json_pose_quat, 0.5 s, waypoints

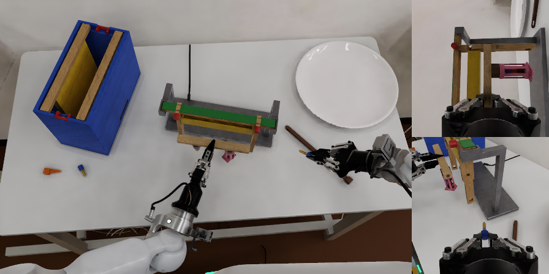R 479 -259 109, 38 61 -70, 84 -54 -2, 13. L 504 0 138, 92 -39 9, 8 -2 -100, 14. Camera 108 26 1081, 40 -1 -91, -2 -100 0
{"right": {"position": [0.479, -0.259, 0.109], "rotation": [0.193, -0.811, -0.436, -0.339], "gripper": 0.013}, "left": {"position": [0.504, 0.000, 0.138], "rotation": [0.409, -0.369, 0.566, -0.613], "gripper": 0.014}}

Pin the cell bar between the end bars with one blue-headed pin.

{"right": {"position": [0.515, -0.177, 0.138], "rotation": [0.252, -0.721, -0.555, -0.331], "gripper": 0.000}, "left": {"gripper": 0.000}}
